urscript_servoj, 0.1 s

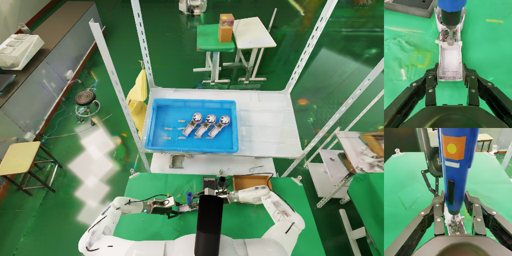R joints 69 -52 -61 58 -43 -64 -19, 339 48 125, 4 93 -37, 100 -4 0, 34. L joints -59 36 47 -72 67 59 3, 329 104 23, 15 -72 -67, -98 -21 0, 40. Camera -78 49 1335, 63 -1 -78, -1 -100 1
servoj([1.2109, -0.9038, -1.0567, 1.0180, -0.7450, -1.1093, -0.3311]) # right
rq_move(163) # right
servoj([-1.0271, 0.6312, 0.8179, -1.2647, 1.1609, 1.0320, 0.0455]) # left
rq_move(147) # left

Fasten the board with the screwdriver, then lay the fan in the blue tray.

servoj([1.2327, -0.8662, -1.0606, 1.0967, -0.7518, -1.0884, -0.2694]) # right
rq_move(255) # right
rq_move(255) # left
